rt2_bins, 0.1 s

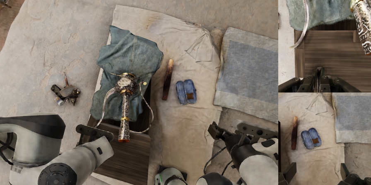R 344 -532 392, 46 -1 -89, 0 -100 2, 87. L 132 -75 343, 3 0 -100, 1 -100 0, 11. Camera 277 -207 1045, 16 5 -99, 27 -96 0

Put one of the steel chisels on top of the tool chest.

0 128 128 128 128 128 128 0 128 128 128 128 128 128 254
